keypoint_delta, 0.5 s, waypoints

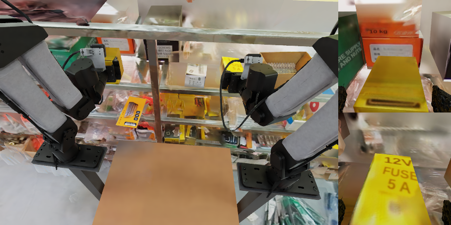R 253 429 559, 3 21 98, 100 1 -3, 94. L -235 396 594, -3 2 100, 100 4 3, 83. Camera 851, 0 76 65, 100 0 0

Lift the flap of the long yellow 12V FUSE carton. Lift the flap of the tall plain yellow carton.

R499501504507503497485500501 L501498504494498498515500502
